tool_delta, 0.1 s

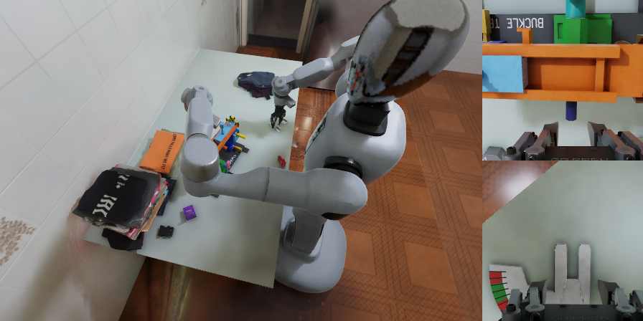R 219 1024 972, 0 100 0, -79 0 -62, 54. L -188 831 677, -11 98 16, -47 8 -88, 32. Camera 1041, 0 82 57, 100 0 0

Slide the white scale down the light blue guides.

R501500503500500500501 L500500500500500500501
